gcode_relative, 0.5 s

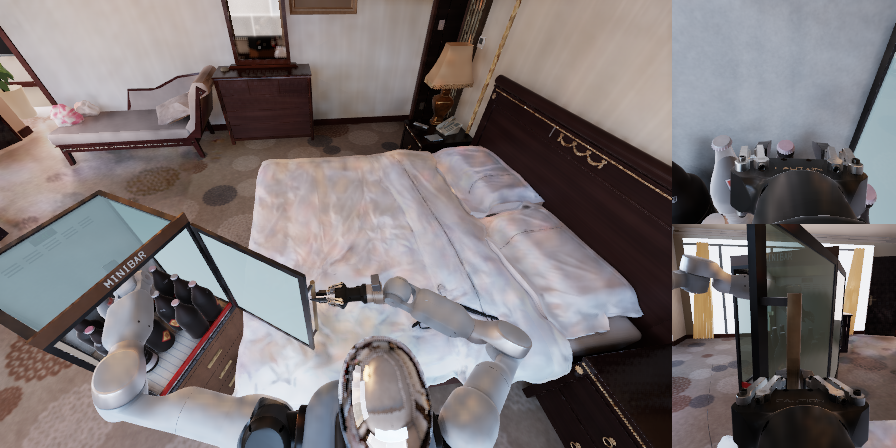R 388 152 419, -2 99 -14, 100 2 0, 17. L 502 945 360, 46 73 -51, 85 -52 2, 56. Camera -68 73 1261, 70 0 -72, 1 -100 1

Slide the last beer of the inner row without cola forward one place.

T1 G91 G1 X0.0 Y0.0 Z0.0 A0.0 B0.0 C0.0 S0.0
T2 G91 G1 X0.2 Y0.6 Z0.0 A-0.1 B0.2 C-0.2 S56.1
